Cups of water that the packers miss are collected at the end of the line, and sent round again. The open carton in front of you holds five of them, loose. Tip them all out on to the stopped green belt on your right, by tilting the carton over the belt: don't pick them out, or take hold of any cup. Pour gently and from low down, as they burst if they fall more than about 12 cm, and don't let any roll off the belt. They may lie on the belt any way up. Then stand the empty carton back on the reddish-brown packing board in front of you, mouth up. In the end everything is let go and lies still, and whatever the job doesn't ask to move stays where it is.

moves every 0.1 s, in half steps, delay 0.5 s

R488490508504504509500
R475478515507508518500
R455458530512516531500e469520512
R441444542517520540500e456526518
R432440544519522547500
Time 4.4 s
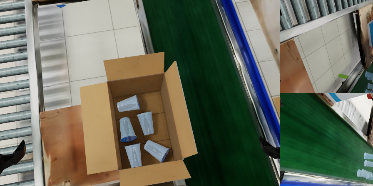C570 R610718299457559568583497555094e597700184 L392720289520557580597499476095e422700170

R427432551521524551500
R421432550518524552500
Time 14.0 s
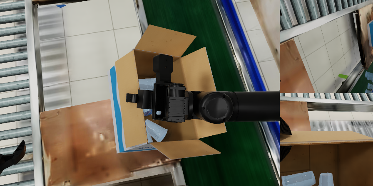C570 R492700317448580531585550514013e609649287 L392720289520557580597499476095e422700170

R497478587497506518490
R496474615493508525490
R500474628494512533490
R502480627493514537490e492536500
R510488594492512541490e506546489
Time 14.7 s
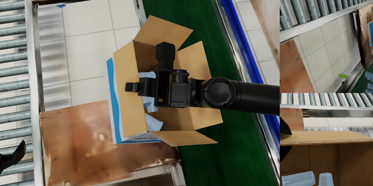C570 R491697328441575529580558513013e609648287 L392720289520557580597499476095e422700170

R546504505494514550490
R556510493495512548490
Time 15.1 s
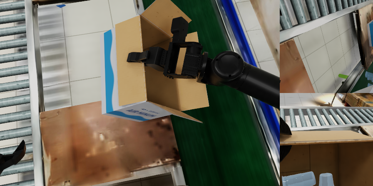C570 R492693350424557532561579504013e610654285 L392720289520557580597499476095e422700170

R578522487496512550490e535536444
R584530486498510551490e524538450
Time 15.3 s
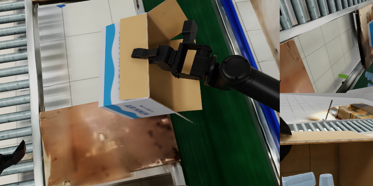C570 R496692353417543535546589500013e615658281 L392720289520557580597499476095e422700170

R588530487500510551490
R598526487499512549490
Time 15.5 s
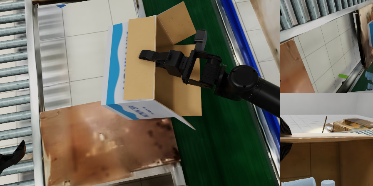C570 R502694352412529538530595498012e620661275 L392720289520557580597499476095e422700170

R605524484499510547490
R599518485500508543490
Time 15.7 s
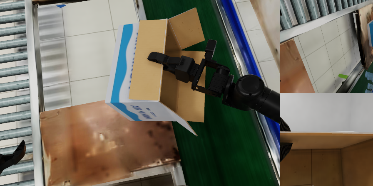C570 R510695351410513542513599496012e624664270 L392720289520557580597499476095e422700170

R592512489499506538490
R575504490499504536490
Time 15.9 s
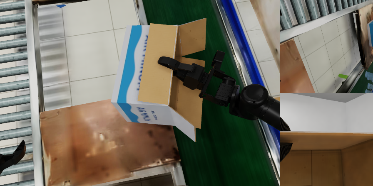C570 R518698350411496545494600497012e626667265 L392720289520557580597499476095e422700170

R564504494500502533490e483536495
R552506496501502527490e480536496
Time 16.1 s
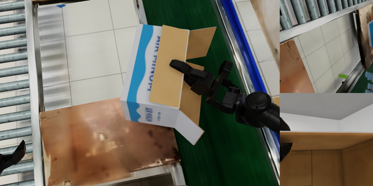C570 R529701348414481548477597498013e627670262 L392720289520557580597499476095e422700170

R545504499500504522490
R538494501500504520490
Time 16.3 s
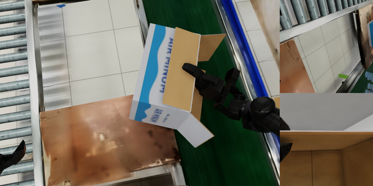C570 R539703347419470550465594500013e627672260 L392720289520557580597499476095e422700170

R531498500500502518490
R525506497499500514490
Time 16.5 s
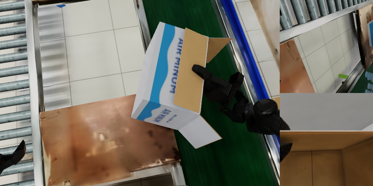C570 R546703346423460550454589500013e626674260 L392720289520557580597499476095e422700170

R523510498499500514490
R523510496499502514490
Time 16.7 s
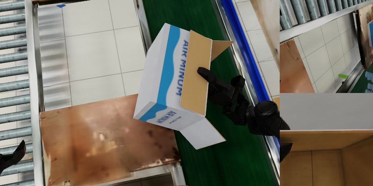C570 R551705345426455550448585501013e624678260 L392720289520557580597499476095e422700170

R521512496498500512490
R522512494496500511490
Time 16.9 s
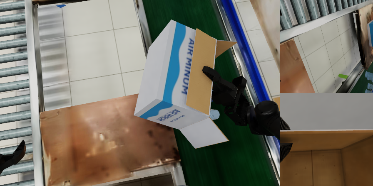C570 R555703345430449550442582502013e623679260 L392720289520557580597499476095e422700170

R521512496496500509490
R522514494498500510490
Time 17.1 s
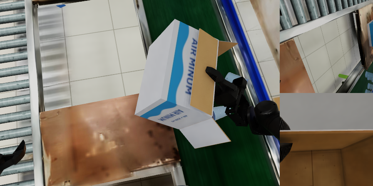C570 R557703345433445550438579503013e621681261 L392720289520557580597499476095e422700170

R522514494498500510490
R520512494496500509490
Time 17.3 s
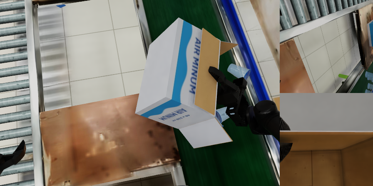C570 R560703345436442550435576504013e619682262 L392720289520557580597499476095e422700170

R517510495496500509490e487518495
R505506493497500507490e492518488
